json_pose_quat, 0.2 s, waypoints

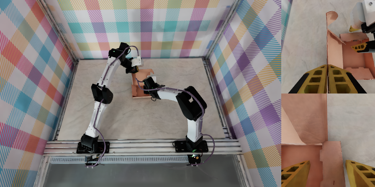R 413 -72 52, 65 4 -76, 6 -100 0, 59. L 495 26 161, 11 -60 -79, -99 -4 -11, 1. Camera -162 0 963, 50 0 -86, -1 -100 -1
{"right": {"position": [0.413, -0.072, 0.052], "rotation": [0.010, -0.936, -0.031, -0.350], "gripper": 0.059}, "left": {"position": [0.495, 0.026, 0.161], "rotation": [0.185, 0.672, -0.666, 0.266], "gripper": 0.001}}

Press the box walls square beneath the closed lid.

{"right": {"position": [0.409, -0.075, 0.072], "rotation": [0.007, -0.936, -0.029, -0.351]}, "left": {"position": [0.496, 0.025, 0.163], "rotation": [0.184, 0.671, -0.665, 0.270], "gripper": 0.000}}
